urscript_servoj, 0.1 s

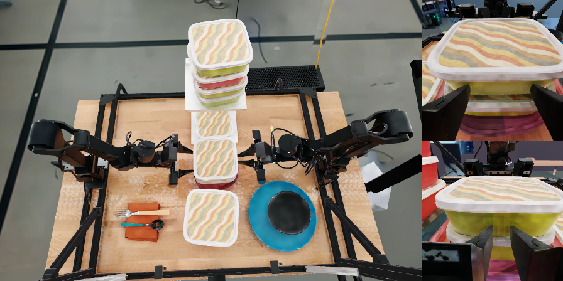R joints -3 82 15 50 -3 0, 14 -96 135, 1 96 -29, 100 -1 -1, 17. L joints 4 93 20 56 3 1, 14 70 124, 1 -96 -29, -100 0 -1, 65. Camera -256 16 968, 38 -2 -92, -4 -100 0
servoj([-0.0526, 1.4338, 0.2694, 0.8755, -0.0460, -0.0084]) # right
rq_move(200) # right
servoj([0.0612, 1.6226, 0.3472, 0.9816, 0.0508, 0.0256]) # left
rq_move(46) # left

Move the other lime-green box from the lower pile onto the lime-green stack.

servoj([-0.0526, 1.4335, 0.2673, 0.8788, -0.0461, -0.0084]) # right
rq_move(202) # right
servoj([0.0615, 1.6228, 0.3455, 0.9860, 0.0520, 0.0256]) # left
